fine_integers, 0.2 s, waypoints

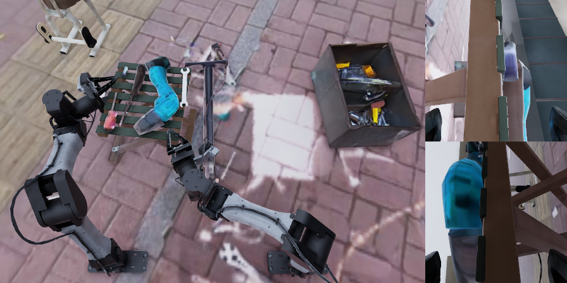R 339 100 286, 90 44 0, 0 1 -100, 84. L 527 298 288, 61 -79 0, -1 0 100, 84. Camera 19 -25 992, 41 1 -91, 1 -100 -1
33884,9974,28642,-13821,8717,-8576,8369,52706,29849,28760,15087,5047,5212,8378

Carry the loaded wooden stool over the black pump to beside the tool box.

34367,10016,28237,-13953,8605,-8609,8328,52972,29908,28108,15021,5337,5219,8362
